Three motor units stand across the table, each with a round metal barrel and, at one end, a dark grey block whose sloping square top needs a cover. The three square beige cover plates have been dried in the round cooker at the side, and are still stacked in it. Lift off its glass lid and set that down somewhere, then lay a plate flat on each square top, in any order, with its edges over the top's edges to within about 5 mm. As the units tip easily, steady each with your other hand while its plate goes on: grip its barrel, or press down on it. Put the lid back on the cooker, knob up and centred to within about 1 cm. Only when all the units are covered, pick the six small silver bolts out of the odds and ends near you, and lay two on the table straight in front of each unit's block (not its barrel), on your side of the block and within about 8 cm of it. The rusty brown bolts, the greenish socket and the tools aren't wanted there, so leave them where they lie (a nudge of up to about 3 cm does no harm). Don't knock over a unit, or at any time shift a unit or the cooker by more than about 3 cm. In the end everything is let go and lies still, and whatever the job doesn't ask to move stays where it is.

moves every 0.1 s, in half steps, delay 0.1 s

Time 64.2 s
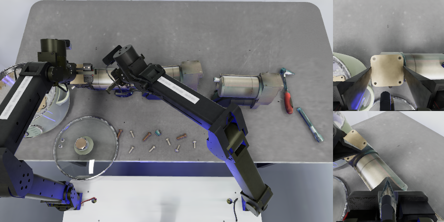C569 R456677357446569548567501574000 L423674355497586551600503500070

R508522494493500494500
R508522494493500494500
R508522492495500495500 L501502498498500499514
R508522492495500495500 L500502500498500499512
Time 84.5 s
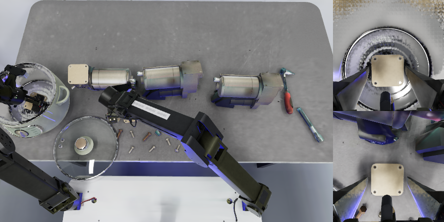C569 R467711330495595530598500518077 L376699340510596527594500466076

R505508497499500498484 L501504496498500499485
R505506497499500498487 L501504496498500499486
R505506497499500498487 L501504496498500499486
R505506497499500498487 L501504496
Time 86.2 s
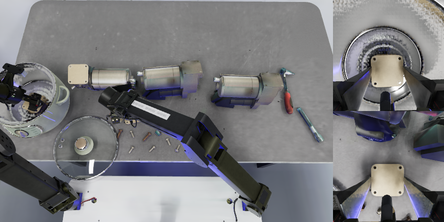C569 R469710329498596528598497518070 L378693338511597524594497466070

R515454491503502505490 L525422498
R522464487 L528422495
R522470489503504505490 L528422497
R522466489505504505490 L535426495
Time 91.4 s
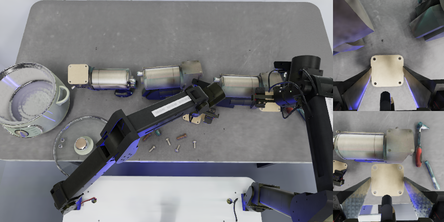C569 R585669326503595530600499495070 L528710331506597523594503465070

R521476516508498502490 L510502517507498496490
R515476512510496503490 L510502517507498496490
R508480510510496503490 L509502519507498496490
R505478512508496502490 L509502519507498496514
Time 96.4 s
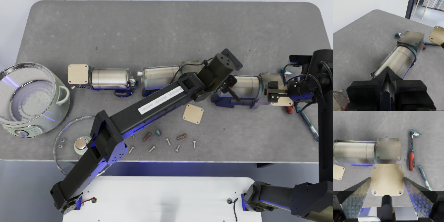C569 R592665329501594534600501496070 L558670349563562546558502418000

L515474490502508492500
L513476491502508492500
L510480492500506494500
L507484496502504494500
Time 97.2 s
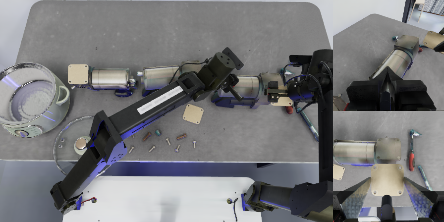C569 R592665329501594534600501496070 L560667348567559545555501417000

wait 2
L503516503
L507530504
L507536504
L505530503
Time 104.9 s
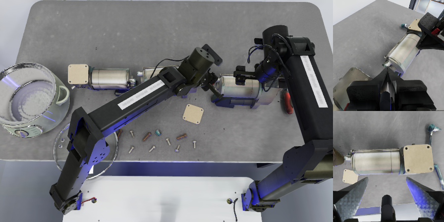C569 R572669339504598517599498488081 L540670350558569543560500420000

R440508484518512496500 L436462516502494499500
R442516487518512496500 L434464516502494499500
R442520491519512499500 L434468516502494499500
R444526493519512499500 L433468517502494499500
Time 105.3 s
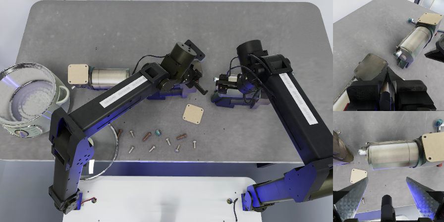C569 R559672334507597524599497484081 L527669351554572543563499422000

R445528498519512497500 L436468516502494499500
R448534501519512497500 L436470516502494499500
R451538504519512497500 L436472516504494501500
R453540506519512499500 L433474517504494501500
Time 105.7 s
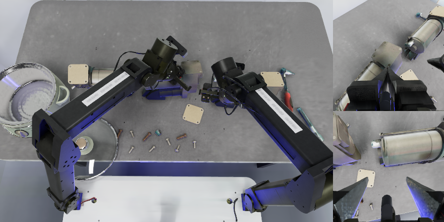C569 R548680332510594532598497479081 L513668353550575543566499425000

R454544509519512499500 L433474517502494501500
R454546509517510498500 L434474516502494499500
R459544508517510498500 L438474515504496499500
R475524510515508500500 L463472513507498498500
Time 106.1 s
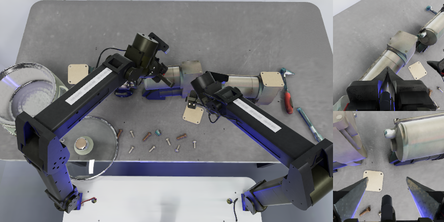C569 R539689331513591539596497474081 L499669355545579542570499428000

R479520509513508499500 L476474512507498498500
R477520508513506499500 L479474509505498497500
R476524504511506499500 L481474507505500497500
R482518506511506499500 L480472511507498498500
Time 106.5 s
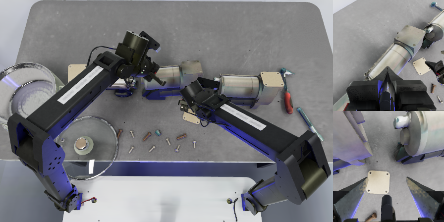C569 R535695331515589544596498471081 L492669356543580542571499429000

R486514507509506498500 L494472509509500496500
R488510505507504498500 L502472509510500494500
R491508504507502498500 L504470509510500494500
R491506504506502500500 L506470510510500494500
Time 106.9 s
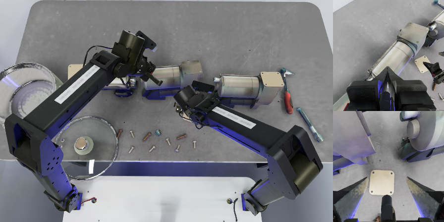C569 R532698331517587546595498469081 L490670356542581541571499430000

R493508504506504500500 L506470510510500494500
R493508504507504498500 L506468510510500494500
R495504505505502497500 L504476509507500496500
R499500504 L503484505
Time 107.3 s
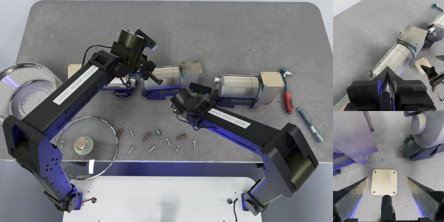C569 R530700331517586547595499468081 L491667357543579543571500430000

R501496504 L501492502
R500496506 L499494502
R500496506
R501496504
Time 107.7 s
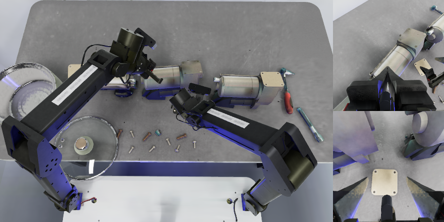C569 R530701331518586547595499467081 L491666357544578544571500430000

R501496504
hold
hold
hold
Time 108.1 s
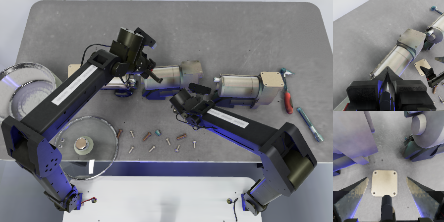C569 R530700332518586548594498467081 L491666357544578544571500430000

R491516494502502501500
R487530488
R487536486500504500500
R494522492
R499518498
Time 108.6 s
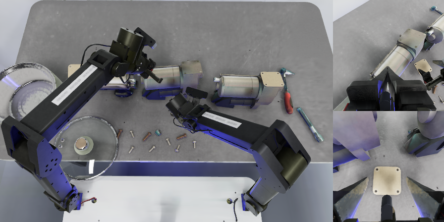C569 R528705330519585549594499466081 L491666357544578544571500430000

R502520499
R503522497
R502520499
R502518499
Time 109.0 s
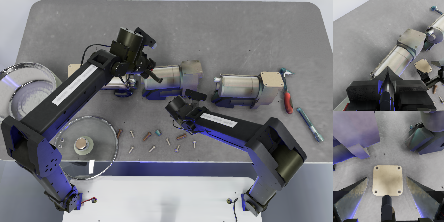C569 R527708330519585549594499465081 L491666357544578544571500430000

R502518499
R503518497
R503514497
R502508499
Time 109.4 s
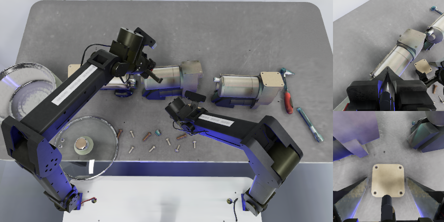C569 R527710330519585549594500465081 L491666357544578544571500430000

R503506497
R503506495
R503506495
R503508495496500499474
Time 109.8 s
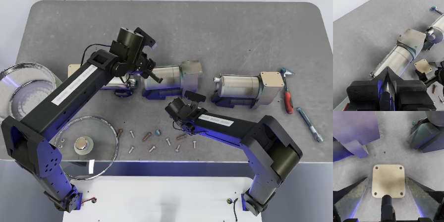C569 R527710330519585550594500465081 L491666357544578544571500430000

R503506495496500499474
R503506495496500499485
R503506495496500499487
R503506495496500499487
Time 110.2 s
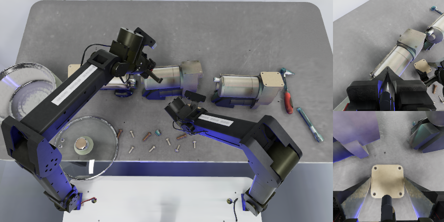C569 R527710330519585550594500465070 L491666357544578544571500430000

R503506495496500499487
R503504495
R503504495
R503504495
R503504497
R503504497
R503504497
R503504497
R503504497
R503484497
R503466497
R502440499498494499490
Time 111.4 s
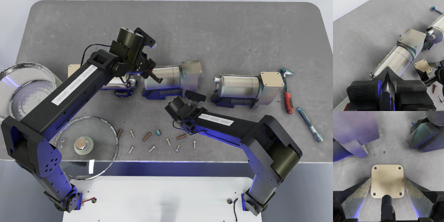C569 R528710329519586547594498465070 L491666357544578544571500430000

R495416509501488502490
R491420518505488503490
R492422516501486502490
R493416513499482502490
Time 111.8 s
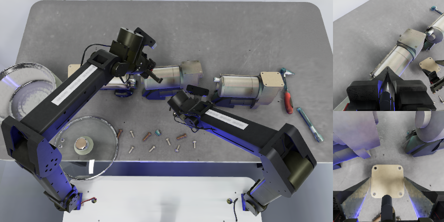C569 R528699328517588544595497470070 L491666357544578544571500430000

R492418514501484502490
R492418514501482502490 L502508501
R494416513499480502490 L504516501
R494418515501482502490 L506518502
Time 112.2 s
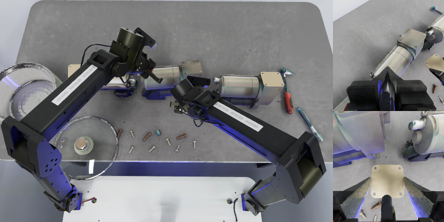C569 R528687329512591540598496481070 L491666357544578544571500430000

R493418519501480504490 L506524502
R492416521499478504490 L506532502
R494420523501480502490 L504534501
R492440529499482502490 L502534501
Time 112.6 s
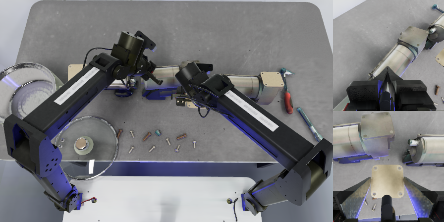C569 R527674331505593537600497493070 L491670358544578545571500430000

R491456533499484502490 L500532500
R490462537501486502490 L500528500
R491464533503486503490 L502522501
R492472523506492502490 L501516502
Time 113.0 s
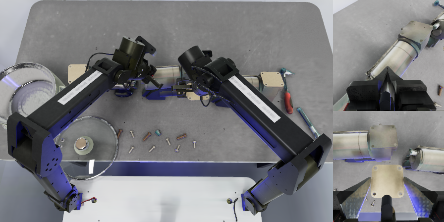C569 R526668335502595532600497502070 L491674357544578544571500430000

R492478523508494502490 L500514500
R491482527508494502490 L501516498
R490482530509494505490 L499516498
R492482529509496505490 L498514499
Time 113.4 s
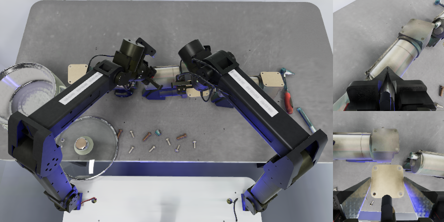C569 R526667338501595531600497506070 L491676357544578544571500430000

R490480528509496505490 L500512500
R490480530507496504490 L501512498
R491480525510496503490 L501512498
R493482517510498503490 L501512498
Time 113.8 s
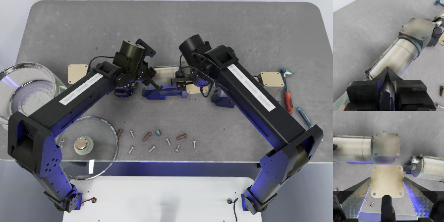C569 R526667340500596530600497508070 L491677357544578545571500430000

R494480515510498503490 L501512498
R494480515510498503490 L501512498
R494480515512500503490 L499510498
R492482514512500503490 L498510499
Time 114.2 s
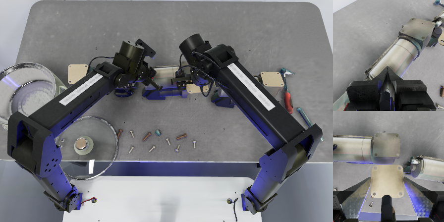C569 R526667341500596530600497509070 L491677357544577545571500430000

R494484513510500503490 L498510499
R498488508506500502490 L498510499
R499492504 L498510499
R499494504 L499510498
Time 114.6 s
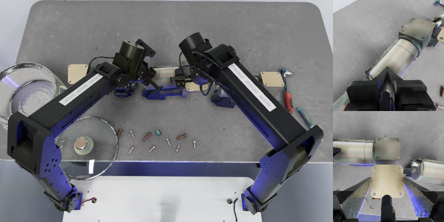C569 R525666342499595533600498509070 L491677357544577545571501430000

L501508498
L498508499
L498510499
L499510498
R497504520498500499490 L499510498
R496510540494500500490 L498508499
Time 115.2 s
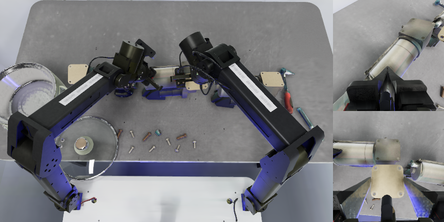C569 R525665343499594534600498509070 L491677357544577545571501430000

R497520559490500499490 L498508499
R499522560486500498490 L498510499
R499516535490498499490 L498510499
R498520524490498499490 L499510498
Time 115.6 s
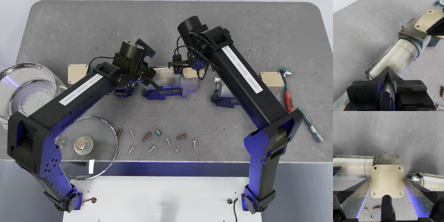C569 R524667355499595531600498508070 L491677357544577545571501430000

R495518526490498499490 L498510499
R498524531490500499490 L498508499
R501522521490500499490 L498508499
R500522506492500500490 L498510499
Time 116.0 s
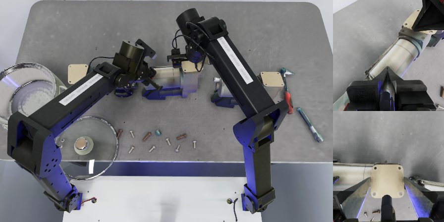C569 R523669361500596528600498509070 L491677357544577545571501430000

R502524494494500500490 L499510498
R500526492 L498510499
R499520498 L498510499
R498514499 L499508498
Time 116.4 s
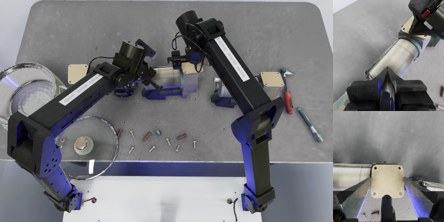C569 R523673361501597526600497509070 L491677357544577545571501430000

R499516498 L498510499
R499514498 L498510499
R499508498 L499508498
R499508498 L497510497
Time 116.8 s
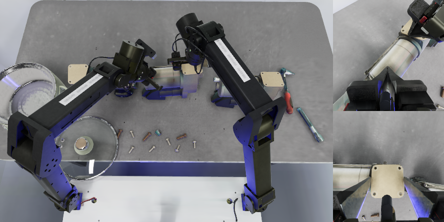C569 R523675361500596527600497509070 L491677357544577546571501430000

R499508498 L498510499
R499508498 L498510499
R499508498 L497510497
R499508498 L499510498
R499508498 L498510499
R499506498 L497510497
R499506498 L497510497
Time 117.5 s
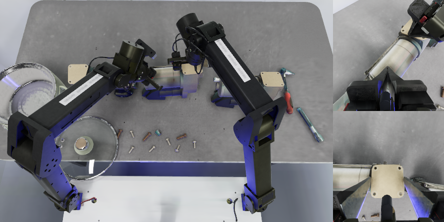C569 R523675361500596527600498508070 L491677357545577546571501430000

R499506498 L499510498
R499506498496498501514 L499510498
R499506498496498501513 L497510497
R501504496498500499509 L497510497
R504492499 L497510497
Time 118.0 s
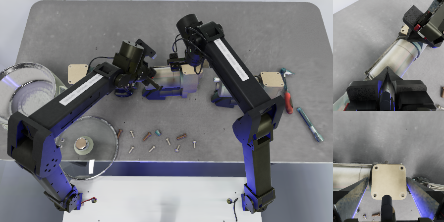C569 R523677361498597524600499509081 L491677357545577546571501430000

R503490503 L497510497
R501492502 L499510498
R501480504 L501488502
R500466508502500501500 L503468505
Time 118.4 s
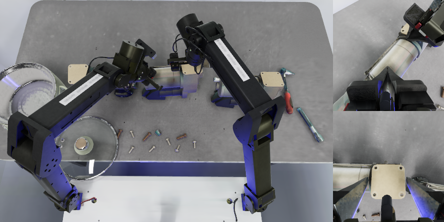C569 R523675361499597525600499509081 L491677357544577545571501430000

R495468488504496501500 L487454493498492501500
R493478463506494502500 L473448478496484501500
R487484449510492503500 L454470463494476500540
R484486450514492504500 L446494455494470500540
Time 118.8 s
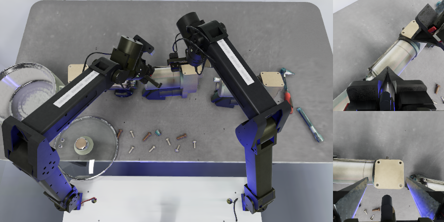C569 R522670357498596527599499511081 L488671355541579545575499434006

R485500448514492504500 L442510454492468500540
R485506448513492506500 L443510458494466500533
R482510452513492506500 L445506458496466499520
R481514456513492506500 L443504458496466501508
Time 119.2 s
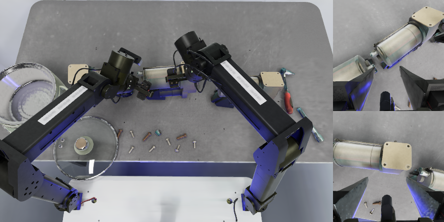C569 R520670345494594533598500518081 L477674344531583547586497449060

R481522456513494506460 L443504458494466500500
R481524456515494506460 L441508455494466500500
R480524457515494506461 L442510454494466500500
R480524459515494506480 L442510454494466500500
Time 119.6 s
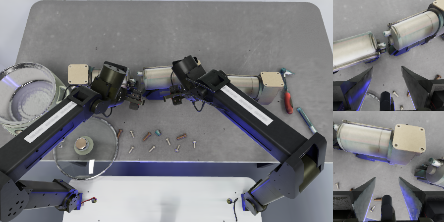C569 R517676334490592538597501524042 L467677335520586547595496468064

R482526460513494506492 L440508453494466500500
R480528459513494506500 L438510453494464500500
R480528459513494506500 L438510454493464502500
R481530462513494507500 L438512454493464502500
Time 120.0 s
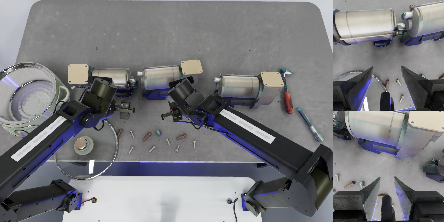C569 R514682324486589544595500530029 L456681325510588546599495488064

R481530462513494507500 L438512453493466502500
R479530461513494507500 L438512453493466502500
R479530461513494507500 L438512453493466502500
R481530462513494507500 L438514453493466502500
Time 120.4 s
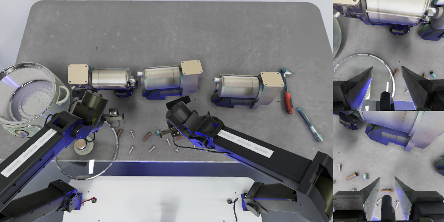C569 R511690315481586548593500536029 L445684316500591541600496509064

R481530462514494508500 L439514451493466502500
R481528464513494507500 L440514453495468503500
R484514481509498506500 L458506470497478503500
R486510484509500506500 L465504476497482503500
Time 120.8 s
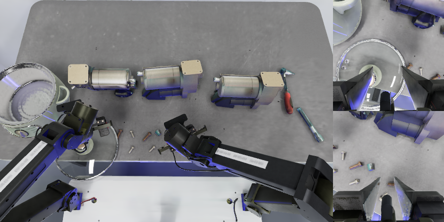C569 R509696306477582552591500542029 L435688307492593535596498528064

R488514482509500505500 L465506476499482504500
R491518479507498504500 L465508474497482503500
R491512485505498503500 L470504480499484502500
R492508490505500503500 L476502483499488502500
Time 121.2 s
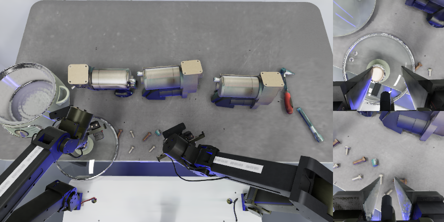C569 R507700302474580554590499544029 L430691302488594532593500538064

R494506492 L479500486499490502500
R496506493503500503500 L480500489499490502500
R495504495 L482500489499492502500
R495504495 L484500490499492502500
